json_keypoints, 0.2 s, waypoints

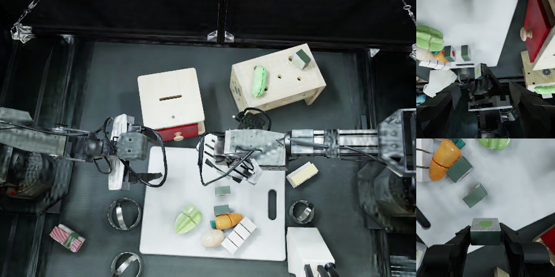R 23 -27 84, 1 -1 -100, 50 87 0, 36. L 25 128 165, 6 -75 -66, 100 2 7, 61. Camera -150 17 903, 29 0 -96, 5 -100 1
{"right": {"points": [22.2, -26.4, 204.2, 9.3, -51.6, 84.2, 37.3, -2.9, 84.1]}, "left": {"points": [17.7, 217.9, 244.0, 66.1, 128.8, 167.9, -15.1, 127.0, 161.9]}}

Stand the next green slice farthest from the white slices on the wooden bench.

{"right": {"points": [22.8, -26.0, 206.5, 13.4, -45.1, 86.4, 35.1, -7.1, 86.6]}, "left": {"points": [18.4, 218.7, 243.8, 66.6, 129.6, 167.6, -14.6, 127.9, 161.7]}}
